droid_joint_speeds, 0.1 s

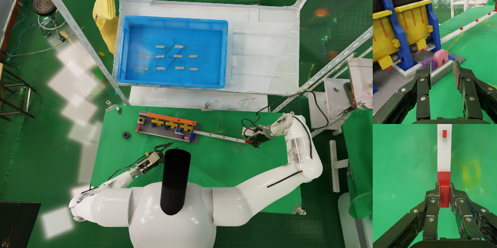R joints 106 -27 -86 61 -81 -76 7, 333 -430 63, 2 15 -99, 98 -20 -1, 12. L joints -28 49 60 -57 -13 59 86, 309 15 76, 58 -80 -15, -81 -57 -10, 31. Camera 40 -42 1347, 30 -1 -95, -1 -100 1

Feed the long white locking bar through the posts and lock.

[0.01, -0.01, 0.00, 0.06, -0.02, 0.01, 0.09, 1.00, 0.00, 0.00, 0.00, 0.00, 0.00, 0.00, 0.00, 0.67]
